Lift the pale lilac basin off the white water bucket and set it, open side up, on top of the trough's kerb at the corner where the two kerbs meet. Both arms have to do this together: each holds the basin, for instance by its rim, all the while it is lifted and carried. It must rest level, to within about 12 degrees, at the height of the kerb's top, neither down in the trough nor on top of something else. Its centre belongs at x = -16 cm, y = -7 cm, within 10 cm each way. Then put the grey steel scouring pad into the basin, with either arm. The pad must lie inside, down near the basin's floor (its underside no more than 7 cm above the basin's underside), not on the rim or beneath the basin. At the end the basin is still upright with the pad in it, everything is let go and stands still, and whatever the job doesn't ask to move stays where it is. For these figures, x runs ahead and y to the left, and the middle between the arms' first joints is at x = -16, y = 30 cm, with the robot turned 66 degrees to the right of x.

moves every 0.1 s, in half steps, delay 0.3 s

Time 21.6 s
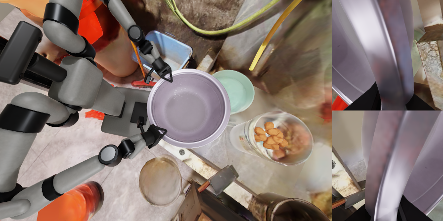C575 R479642256558577527556439555016e378569208 L489641323547578460463559572014e410566403

R477508492 L484512493
R477508492498504499490 L484512493499502497490
R477510494 L484514493e500492491
R477512494498504499490 L483514494500502500490e501490489
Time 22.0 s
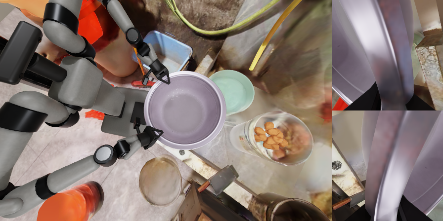C575 R475643255558577526557439555017e374568209 L486642322547578459465559572014e410566403

R476512491 L493506492502504496490
R478510490 L489510491
R476514491499504497490e483490514 L484516493500502500490
R477514492e484490515 L485514493500502500490
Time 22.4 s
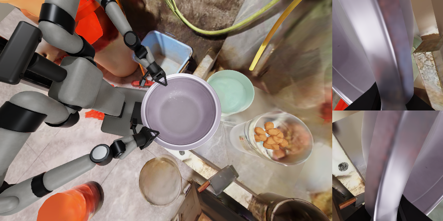C575 R469646254559577524558439554016e369567210 L481645321546578458466559573014e409565402

R485508493496502498490 L489516495498502499490
R487510494 L493514497
R479516493496504498490 L486522496500502500490e511494490
R477518494 L485522493500504500490e513492486
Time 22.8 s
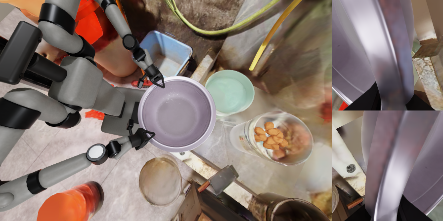C575 R464649252559577523560438551016e365566213 L478648319545578457468559574014e409565401

R479516493498504499490 L494514493
R481516493498504499490 L493514492500504496490
R478518494 L487520494
R478518494498504499490 L486522496500504500490
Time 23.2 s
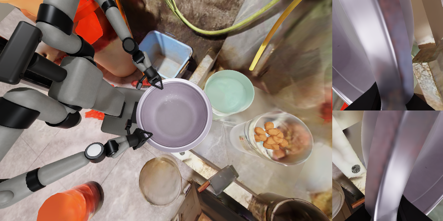C575 R460652252560577521561439551016e363566214 L475652318544578455469560574014e411565400

R480520495 L489522495
R479522497498504499490 L488528497500504500490
R479524497497504501490 L488530497
R480524495497504501490 L490530498499502502490
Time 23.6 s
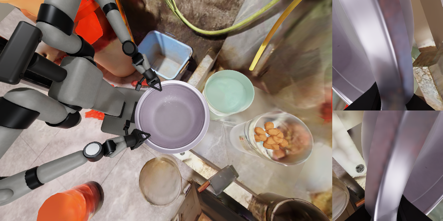C575 R456655251561577520561439550016e360566214 L472654317543578454472560575014e412566400

R480522495497504501490 L490528498500504500490
R479524497498504499490 L489530499
R479524497498504499490 L488528497500504500490
R481522498 L492528498
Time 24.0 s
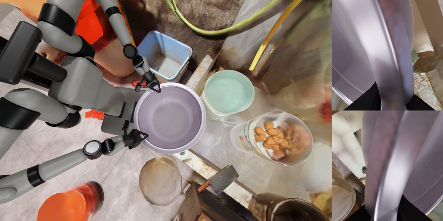C575 R452658251561577518563440549016e360566214 L470659317542578453473560575014e415567400

R483522499497504501490 L491530500499502502490
R485526500 L491532500499502502490
R485528500497504501490 L491534500500502500490
R485528500 L491534500500502500490
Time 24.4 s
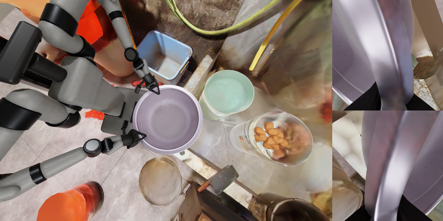C575 R448663250561578515565440547016e360567214 L468664316540577451475561575014e419569399

R482528501497502501490 L491536500499504502490
R485528500 L491536500
R485528500497502501490 L491534500500502500490
R485528500 L490532502500502500490
